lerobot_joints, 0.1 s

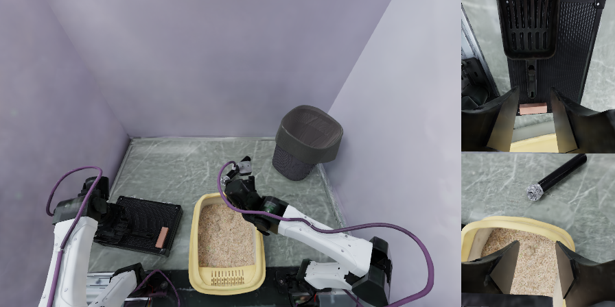R joints 55 80 68 -31 35 29, 277 -55 217, 82 16 -55, 18 -98 -1, 54. L joints 16 61 63 -77 -19 -64, 173 380 186, 16 38 -91, 98 -17 10, 45. Camera -50 -2 858, 63 -4 -78, -3 -100 3
{"right_j1.pos": 54.9, "right_j2.pos": 79.7, "right_j3.pos": 67.7, "right_j4.pos": -31.4, "right_j5.pos": 35.4, "right_j6.pos": 28.9, "right_grip.pos": 62, "left_j1.pos": 15.6, "left_j2.pos": 61.0, "left_j3.pos": 63.5, "left_j4.pos": -76.9, "left_j5.pos": -19.0, "left_j6.pos": -63.5, "left_grip.pos": 52}

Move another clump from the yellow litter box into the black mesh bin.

{"right_j1.pos": 59.9, "right_j2.pos": 83.1, "right_j3.pos": 62.6, "right_j4.pos": -26.9, "right_j5.pos": 39.6, "right_j6.pos": 35.1, "right_grip.pos": 62, "left_j1.pos": 15.6, "left_j2.pos": 61.0, "left_j3.pos": 63.5, "left_j4.pos": -76.9, "left_j5.pos": -19.0, "left_j6.pos": -63.5, "left_grip.pos": 52}
